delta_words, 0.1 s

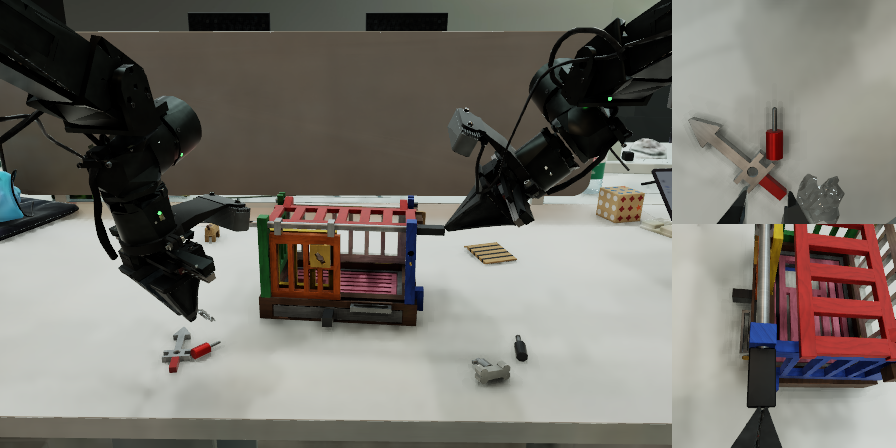R 139 210 620, -72 66 20, 11 -17 98, 0. L -163 279 541, 18 96 20, 74 0 -67, 19. Camera 343, 0 32 95, 100 0 0

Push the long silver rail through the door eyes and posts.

R right 15 up 11 near 8 tipnear 1 open 1 L right 6 down 17 away 6 tipnear 4 tipleft 4 close 1
